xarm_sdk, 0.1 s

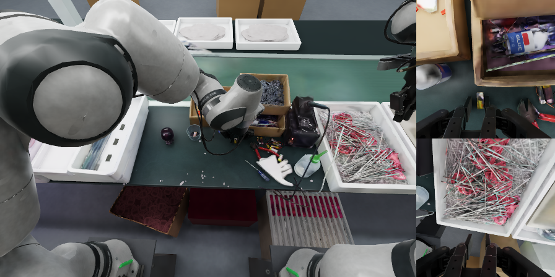R 435 -593 236, -42 -11 -90, 26 -97 0, 25. L 470 -97 13, 9 0 -100, -9 -100 -1, 26. Camera 53 -13 702, 52 4 -85, 4 -100 -2
right.set_servo_cartesian([435.0, -593.1, 236.1, 179.9, 25.7, 14.8])
right.set_gripper_position(242)
left.set_servo_cartesian([469.9, -96.8, 13.4, -179.4, -5.1, -5.1])
left.set_gripper_position(251)

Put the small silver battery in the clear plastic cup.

right.set_servo_cartesian([435.1, -592.8, 236.1, 179.9, 25.7, 14.8])
right.set_gripper_position(246)
left.set_servo_cartesian([471.3, -99.3, 10.4, -180.1, -5.4, -5.0])
